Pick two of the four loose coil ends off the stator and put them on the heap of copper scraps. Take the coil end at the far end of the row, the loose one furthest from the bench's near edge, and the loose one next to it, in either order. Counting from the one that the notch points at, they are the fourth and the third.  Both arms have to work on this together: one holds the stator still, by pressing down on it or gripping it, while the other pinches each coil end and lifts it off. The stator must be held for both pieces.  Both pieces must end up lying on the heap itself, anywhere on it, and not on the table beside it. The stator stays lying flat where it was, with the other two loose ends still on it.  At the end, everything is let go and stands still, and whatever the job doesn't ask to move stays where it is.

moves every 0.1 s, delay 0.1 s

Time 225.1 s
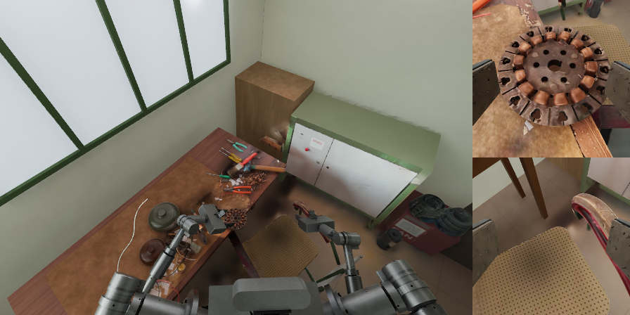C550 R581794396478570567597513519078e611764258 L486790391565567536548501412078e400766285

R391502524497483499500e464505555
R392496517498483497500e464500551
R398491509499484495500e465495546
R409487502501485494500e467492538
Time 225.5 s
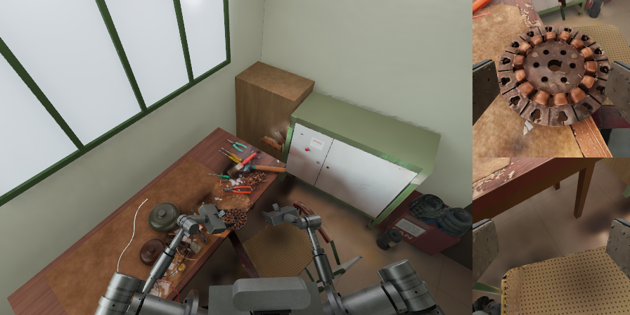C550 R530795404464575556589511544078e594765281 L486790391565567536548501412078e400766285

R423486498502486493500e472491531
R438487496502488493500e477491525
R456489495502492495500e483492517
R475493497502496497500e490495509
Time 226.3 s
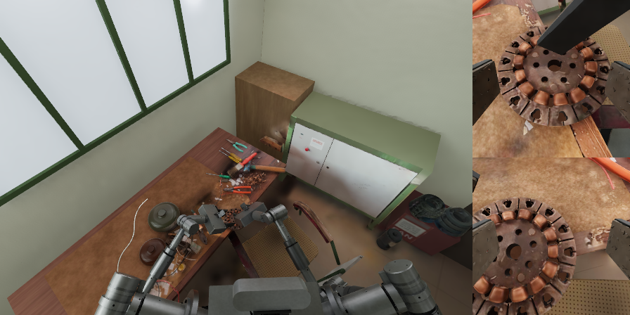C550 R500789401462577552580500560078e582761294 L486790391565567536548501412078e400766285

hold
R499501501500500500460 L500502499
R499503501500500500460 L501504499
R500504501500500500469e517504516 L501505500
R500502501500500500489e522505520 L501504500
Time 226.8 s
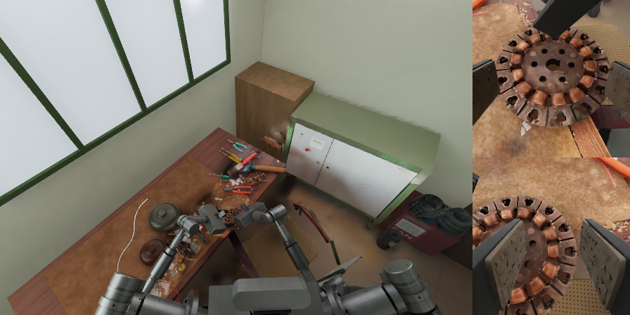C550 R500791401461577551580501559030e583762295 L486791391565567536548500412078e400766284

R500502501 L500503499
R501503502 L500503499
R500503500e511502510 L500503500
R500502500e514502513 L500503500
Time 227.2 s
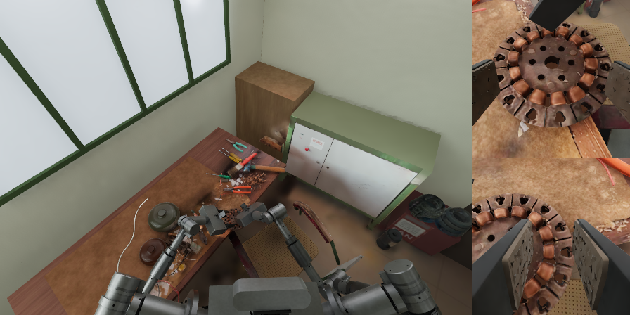C550 R500792401461577551580501560027e588763299 L486792390565567536548500412078e400766284

R500502501 L500503500
R500502501 L500503500
R500502500 L501503500
R500502500e509501508 L501503500
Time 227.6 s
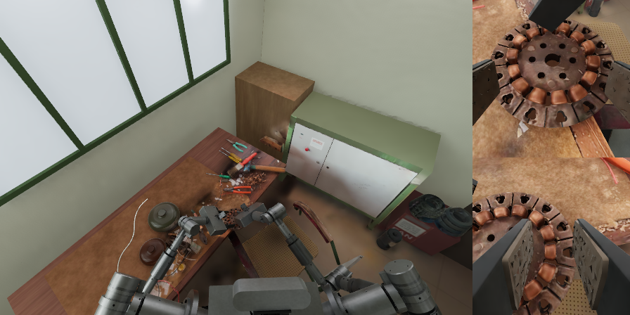C550 R501792402462577552580500560027e591763302 L486793390565567536548500412078e400766284

R500503500e510501510 L500503500
R500502501 L499503500
R500502500 L500503499
R500502500 L500502500
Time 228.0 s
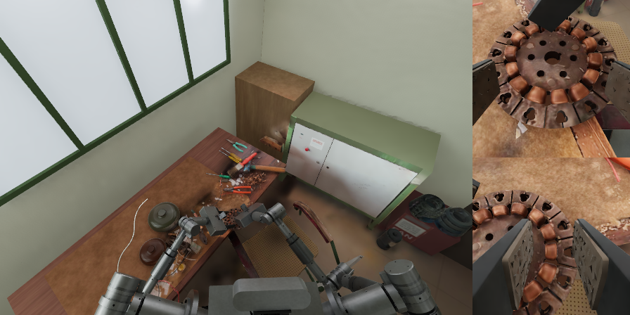C550 R500793402462577552580500560027e593763304 L486794391565567536548500412078e400766283

R500502500 L500502500
Re505500505
Re505500506
hold
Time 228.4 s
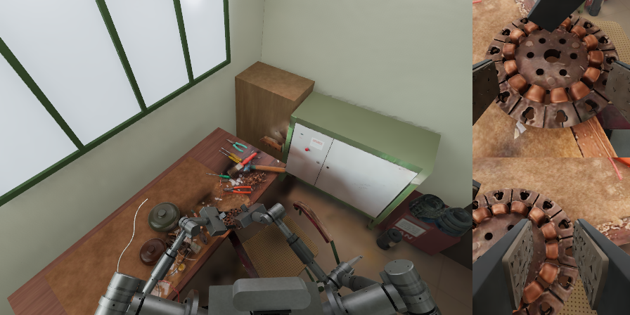C550 R500794402462577552580500560027e594763305 L486795390565567536548500412078e400766283

hold
hold
R499501500 L500502500
R499502500 L500503500
R500502500 L500503500
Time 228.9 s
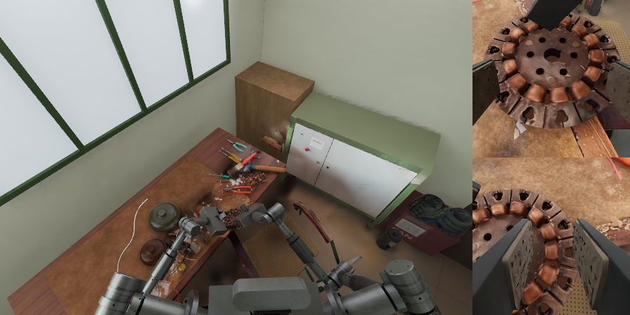C550 R500794402462577552580500560027e595763306 L486796390565567536548500412078e400766283

R499502500 L500502500
R499502500 L499502500
R500502500e505500505 L499503500
R500502500e506500506 L500503499
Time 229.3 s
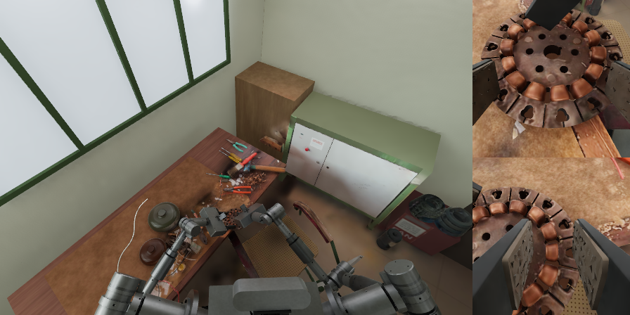C550 R500795401462577552580500560027e595763306 L486796390565567536548500412078e400766283

R500502501 L500502499
R500502500 L499503499
R500502500 L499501500
R500502500
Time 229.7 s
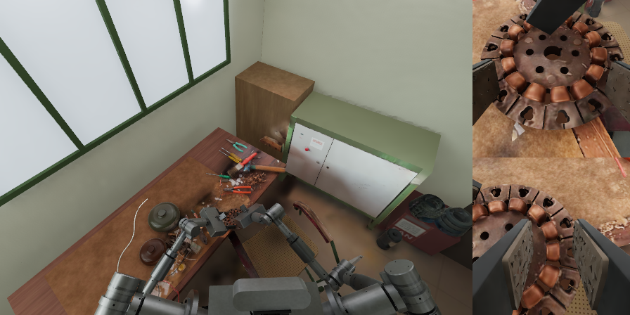C550 R500796402462577552580500560027e596763307 L486796391565566536548500412078e400766282

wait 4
R500501500
R501502500
hold
hold
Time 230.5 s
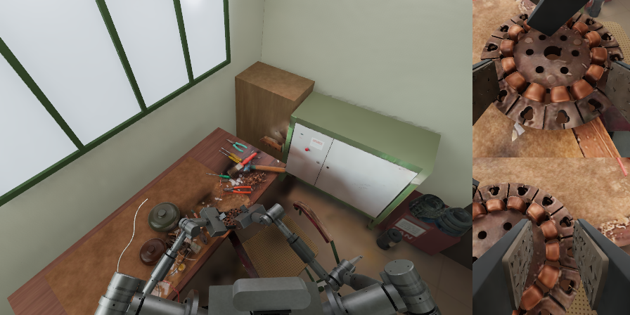C550 R500797402462577552580500560027e596763307 L487796391565567536548500412078e400766282

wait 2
R500500500500499500492 L500502499
R500500500499500500492 L498504498
R500500500500500500486 L499503498
R500500499500500500487 L499502499
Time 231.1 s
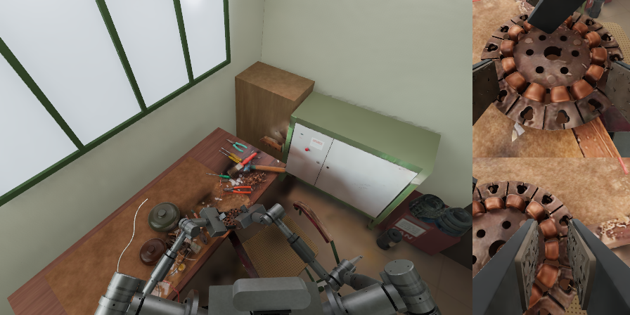C550 R500797402462577551580500560014e597763307 L487796391566566537548501412078e400766282

R499497501500500500493
R498495502500500500494 L500502499
R499496502500500500495
R499496502500500500495
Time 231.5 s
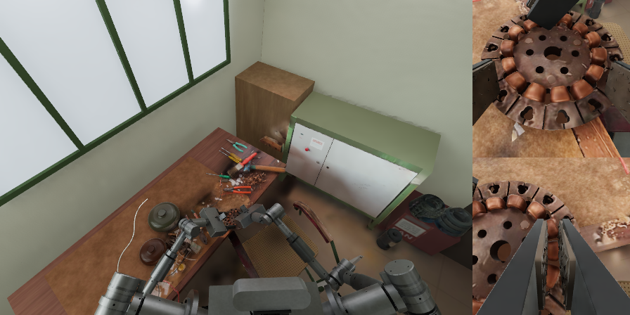C550 R500797402462577551580500560007e596763308 L487796391566566537548501412078e400766281

R498495502
R498495502
R499494502
R499493502
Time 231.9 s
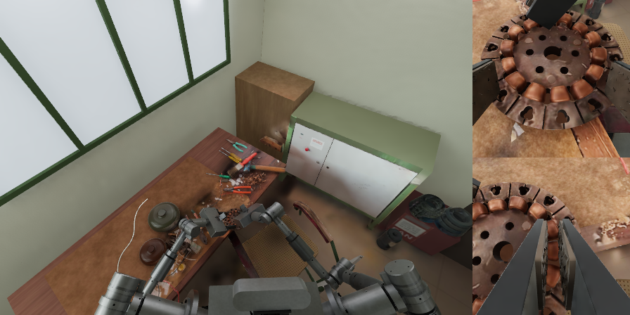C550 R499795402462578550580500560007e596763308 L487796391566566537549500413078e400766281

R500494501
R501496500
R500496500
R500496500
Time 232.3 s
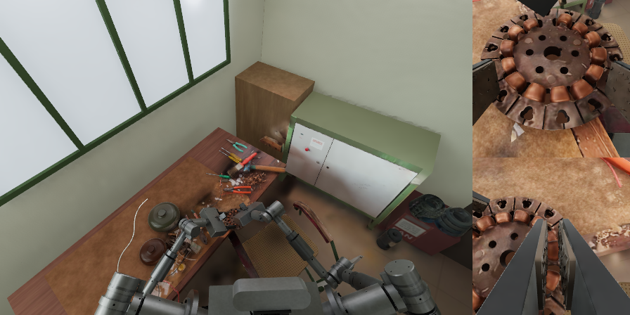C550 R499792403462577551580500560007e595762309 L487796391566566537549500413078e400766281

R500496500e504499505
R500497500e504499505
R500497500
R500497500
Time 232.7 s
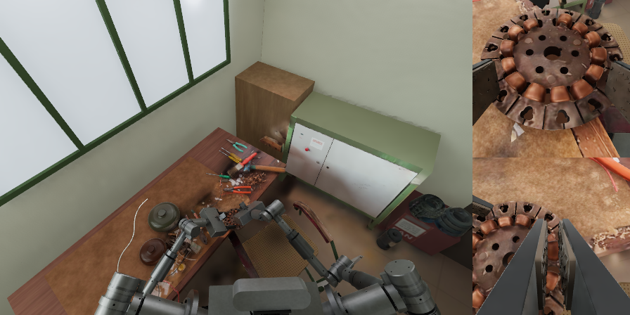C550 R499791403462577551580500560006e596762311 L487796391566566537549500413078e400766281

R500497500
R500498500
R500497500 L500499500
R500496500 L501496502
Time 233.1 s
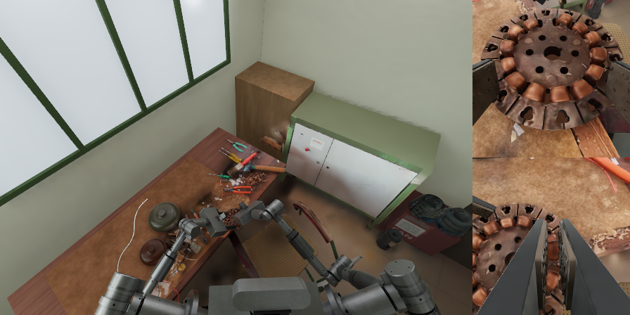C550 R499790402462577551580500560006e595762311 L487796391566566537549500413078e400766282

R500497500 L501498501
hold
hold
hold
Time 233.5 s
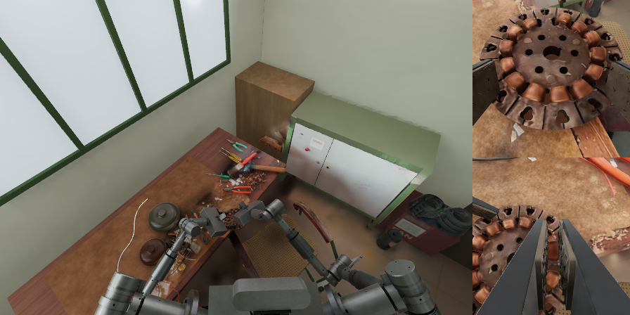C550 R499789402462577551580500560007e595761312 L487796391565567536548500412078e400766282

R502502506500501500494e500499502
R508506521500504499494e499496510
R516509540500508499494e498492519
R523511557501511499494e496488527
R527511567501513499494e494483533
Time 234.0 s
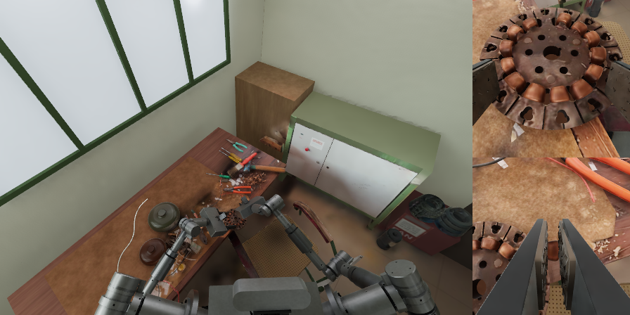C550 R503792415467577554585499553007e594759317 L487796391565567536548500412078e400766282

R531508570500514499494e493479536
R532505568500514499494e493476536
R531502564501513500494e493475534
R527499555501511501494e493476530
